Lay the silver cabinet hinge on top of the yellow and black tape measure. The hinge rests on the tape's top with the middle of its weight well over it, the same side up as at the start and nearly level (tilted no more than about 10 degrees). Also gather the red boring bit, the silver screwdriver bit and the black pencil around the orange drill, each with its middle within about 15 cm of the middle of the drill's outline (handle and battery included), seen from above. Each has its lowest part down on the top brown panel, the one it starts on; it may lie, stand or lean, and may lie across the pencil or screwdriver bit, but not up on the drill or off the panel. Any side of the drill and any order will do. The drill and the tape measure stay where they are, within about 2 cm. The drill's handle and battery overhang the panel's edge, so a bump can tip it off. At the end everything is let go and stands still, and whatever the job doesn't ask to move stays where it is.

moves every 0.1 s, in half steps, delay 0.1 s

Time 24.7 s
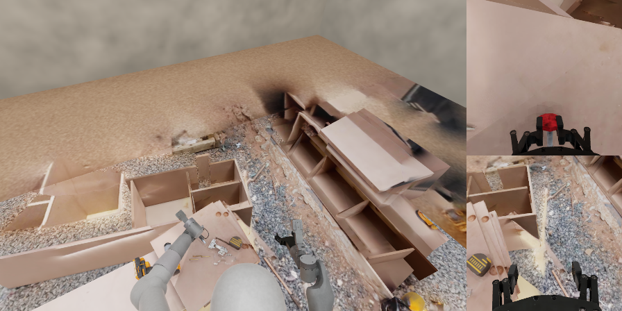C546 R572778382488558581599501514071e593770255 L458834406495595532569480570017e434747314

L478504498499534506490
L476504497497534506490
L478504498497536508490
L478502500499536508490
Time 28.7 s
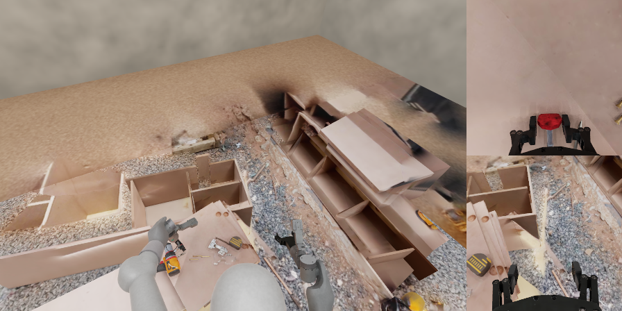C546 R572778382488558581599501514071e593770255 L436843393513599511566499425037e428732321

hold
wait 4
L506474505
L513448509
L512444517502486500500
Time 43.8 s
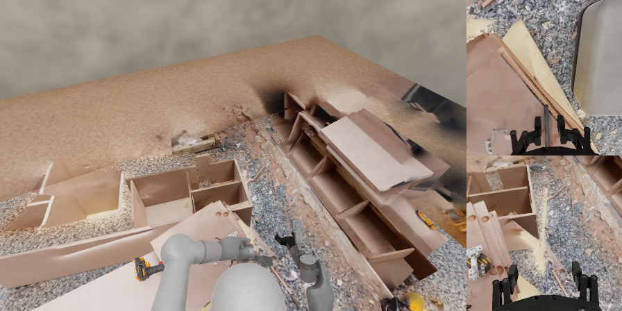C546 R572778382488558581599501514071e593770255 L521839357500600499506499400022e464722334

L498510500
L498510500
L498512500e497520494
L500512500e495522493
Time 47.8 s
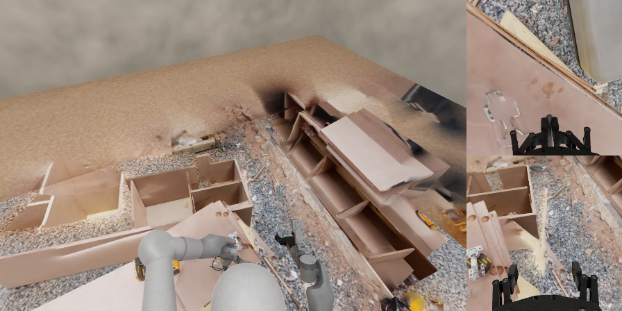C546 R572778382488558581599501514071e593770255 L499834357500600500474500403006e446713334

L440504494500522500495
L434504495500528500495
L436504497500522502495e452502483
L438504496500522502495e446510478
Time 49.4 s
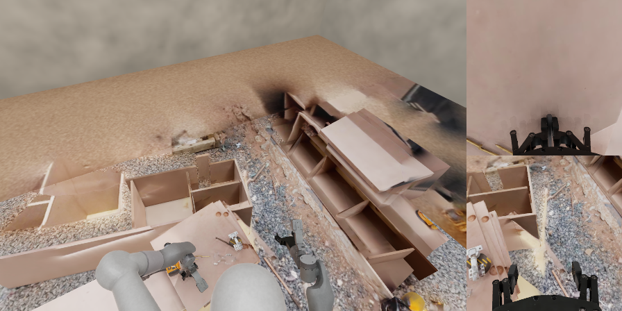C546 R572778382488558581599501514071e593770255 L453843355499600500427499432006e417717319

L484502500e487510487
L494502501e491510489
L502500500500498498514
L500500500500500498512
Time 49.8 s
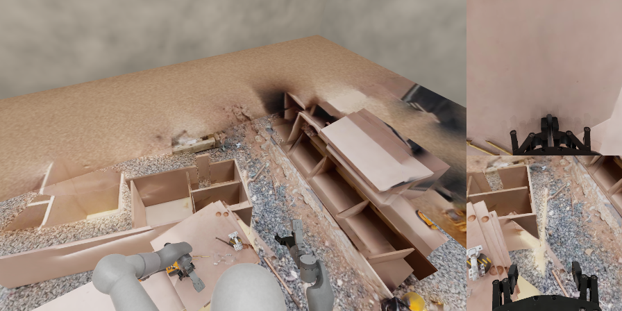C546 R572778382488558581599501514071e593770255 L450843355499600500427499431006e415717317

L500500500500500500509
hold
hold
hold
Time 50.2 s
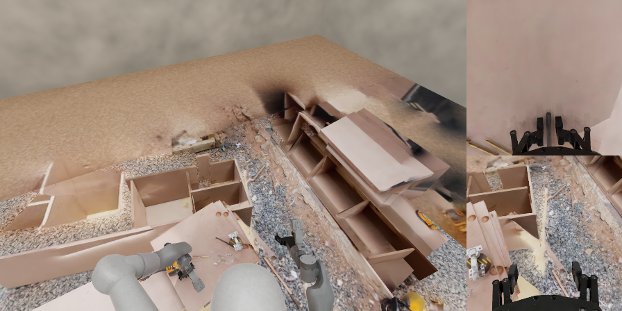C546 R572778382488558581599501514071e593770255 L449843354499600500427499431016e414717317

hold
L510472501
L518446500
L534420506
L544408503
L550402505e481468486
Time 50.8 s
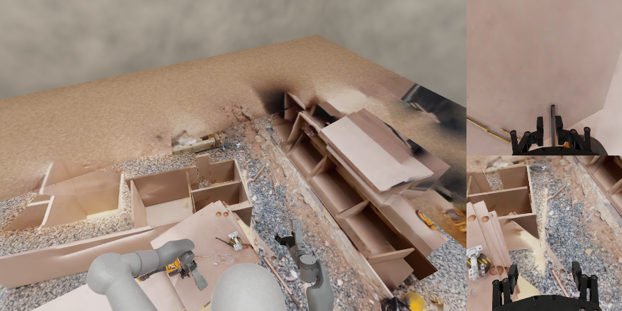C546 R572778382488558581599501514071e593770255 L455832354499600499427498431016e412712316

L546402505e483474486
L528442505
L510480505
hold
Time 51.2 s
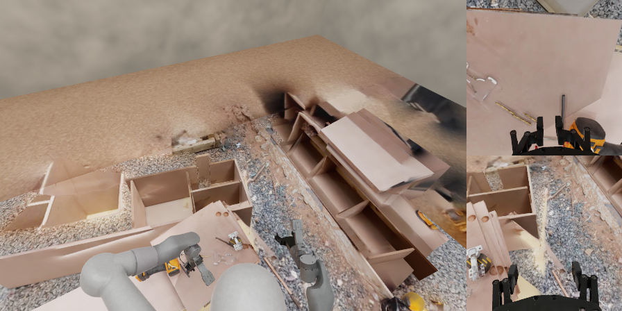C546 R572778382488558581599501514071e593770255 L462817354499600500427500432016e410707314

hold
hold
hold
hold
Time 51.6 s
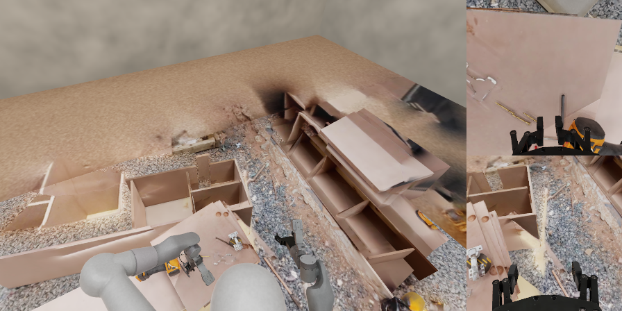C546 R572778382488558581599501514071e593770255 L462817354499600500427500431016e410707314

hold
hold
hold
hold
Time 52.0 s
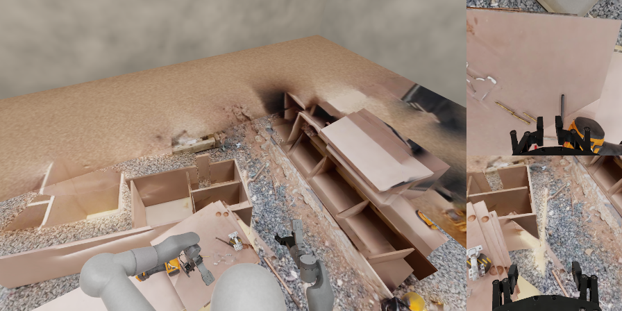C546 R572778382488558581599501514071e593770255 L462817354499600500427500431016e410707314

hold
hold
hold
hold
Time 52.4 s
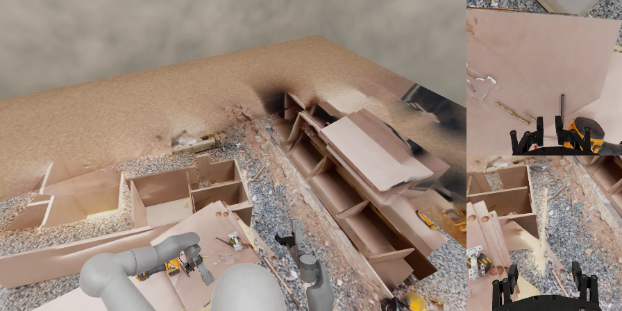C546 R572778382488558581599501514071e593770255 L462817354499600500427499431016e410707314

done
